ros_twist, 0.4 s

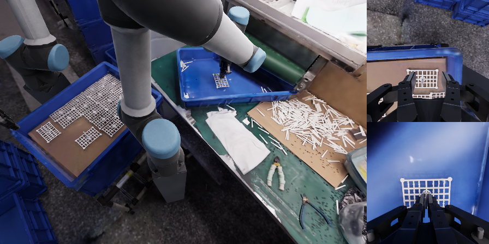R 483 -402 81, -1 0 -100, -76 -65 1, 4. L -233 146 131, -5 3 -100, 8 100 3, 42. Camera -168 -582 729, 43 26 -87, 54 -84 1

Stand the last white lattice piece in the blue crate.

right_twist: {linear: {x: 0.000, y: 0.000, z: 0.060}, angular: {x: 0.00, y: 0.00, z: 0.00}}
right_gripper: {position: 0.000}
left_twist: {linear: {x: 0.000, y: 0.000, z: 0.000}, angular: {x: 0.00, y: 0.00, z: 0.00}}
left_gripper: {position: 0.042}
